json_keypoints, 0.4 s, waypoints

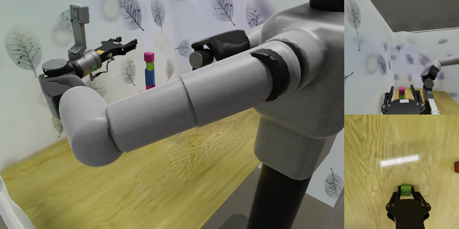R 403 -75 17, 0 9 -100, 100 3 0, 31. L 533 124 356, 24 -97 8, -97 -24 0, 57. Camera -182 620 632, 60 -59 -54, -70 -71 0
{"right": {"points": [403.2, -86.2, 136.7, 377.3, -75.6, 17.2, 428.7, -74.2, 17.3]}, "left": {"points": [503.9, 239.7, 346.6, 495.3, 114.2, 355.7, 570.5, 133.0, 355.9]}}

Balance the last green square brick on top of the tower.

{"right": {"points": [403.0, -86.6, 142.1, 380.2, -76.6, 22.5, 425.7, -75.3, 22.6]}, "left": {"points": [503.6, 240.0, 346.1, 495.2, 114.6, 355.1, 570.3, 133.4, 355.5]}}
